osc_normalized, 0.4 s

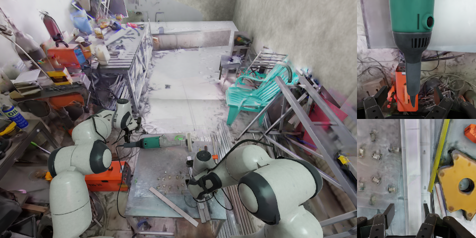R 388 -122 51, 2 3 -100, 19 -98 -3, 52. L 714 347 111, 0 10 -100, -100 -2 0, 81. Camera -75 -44 1107, 70 3 -71, 2 -100 -2

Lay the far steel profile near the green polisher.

[-0.007, -0.005, 0.001, -0.001, -0.003, 0.003, -0.19, 0.000, -0.005, 0.000, 0.000, 0.000, 0.000, -0.85]
